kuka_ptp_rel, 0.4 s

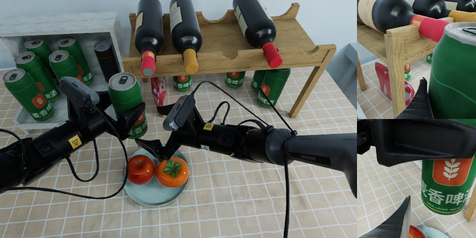R joints 28 98 -44 -47 -45 29, 335 6 168, 49 83 -25, 86 -51 -2, 97. L joints -22 86 -42 41 -37 -34, 363 49 230, 68 -71 -16, -72 -69 2, 65. Camera 13 -37 595, 62 -4 -79, -10 -99 -3

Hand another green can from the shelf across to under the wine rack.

R: PTP_REL {A1 0.97, A2 -0.42, A3 -0.15, A4 -0.20, A5 0.59, A6 0.28}
R: GRIP(94.6)
L: PTP_REL {A1 -4.24, A2 2.80, A3 -3.92, A4 4.36, A5 -1.08, A6 -3.74}
L: GRIP(50.4)
